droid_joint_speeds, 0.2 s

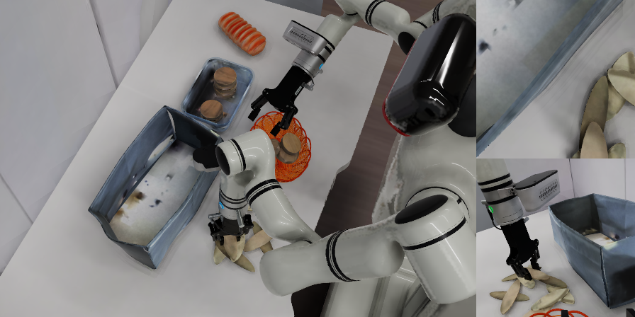R joints 23 115 -46 -42 -115 -94 79, 347 -136 103, 28 86 -43, 90 -38 -19, 61. L joints -43 -125 104 68 160 93 -167, 326 113 25, 6 5 -100, -79 -61 -7, 28. Camera 98 595 1227, 20 -47 -86, -92 -39 0

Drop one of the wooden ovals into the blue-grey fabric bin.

[0.00, 0.00, 0.00, 0.00, 0.00, 0.00, 0.00, 0.00, -0.13, 0.10, -0.14, 0.44, -0.11, 0.51, -0.09, 0.66]
